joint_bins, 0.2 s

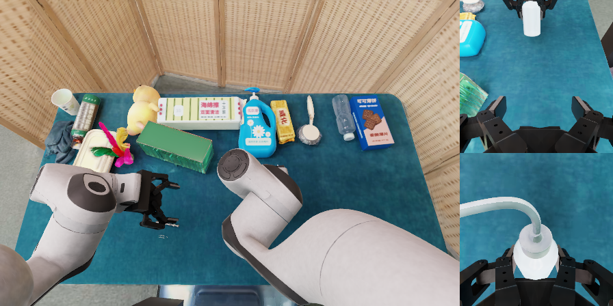R joints 18 9 8 -141 -30 138 89, 422 -98 105, 4 -33 -94, -99 -12 0, 46. L joints 12 -9 -6 -158 -61 129 93, 373 168 159, 8 -66 -74, -99 -11 0, 85. Camera 239 2 871, 39 3 -92, 8 -100 0

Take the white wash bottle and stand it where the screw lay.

127 130 126 130 120 123 131 18 128 128 128 128 128 128 128 255
